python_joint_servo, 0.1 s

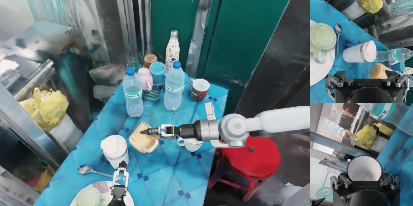R joints -61 52 -19 104 96 4 5, 477 9 172, 74 63 -25, 7 -44 -90, 83. L joints 94 -40 -31 -124 -122 20 -32, 415 167 197, 62 -51 -60, 31 -55 78, 102. Camera 209 239 780, 44 -45 -78, -71 -70 0
right.servo_j([-1.064, 0.910, -0.339, 1.815, 1.683, 0.073, 0.088])
right.gripper.move(0.083)
left.servo_j([1.644, -0.700, -0.544, -2.163, -2.129, 0.347, -0.553])
left.gripper.move(0.102)

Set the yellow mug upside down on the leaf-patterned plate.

right.servo_j([-1.135, 0.949, -0.313, 1.762, 1.776, 0.095, -0.121])
right.gripper.move(0.042)
left.servo_j([1.670, -0.759, -0.565, -2.140, -2.224, 0.378, -0.466])
